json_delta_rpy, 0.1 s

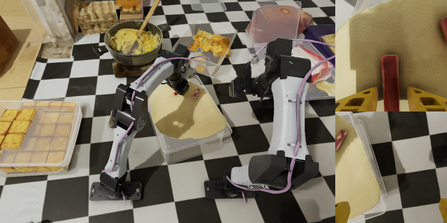R 276 -270 307, 46 0 -89, 1 -100 1, 94. L 421 -41 147, 21 -26 -94, -74 -68 2, 30. Camera -171 39 842, 56 -2 -83, -2 -100 2

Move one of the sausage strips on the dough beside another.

{"left": {"position": {"x": -0.1, "y": 0.0, "z": -0.3}, "rotation": {"roll": 0.1, "pitch": 0.0, "yaw": 0.2}}}
